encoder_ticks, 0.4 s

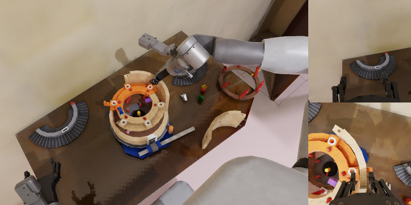R joints 76 66 -87 -103 109 48 -31, 498 -267 214, 47 14 -87, 28 -96 0, 27. L joints -14 68 56 -121 -58 -9 42, 469 216 214, 96 -15 -25, -16 -99 -1, 72. Camera 130 48 901, 37 -31 -88, -65 -76 0
2908,2799,1061,876,3293,2592,1697,27,1894,2816,2686,676,1387,1949,2521,72

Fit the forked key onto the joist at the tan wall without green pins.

2969,2890,1100,782,3415,2650,1615,33,1894,2816,2686,676,1387,1949,2521,72
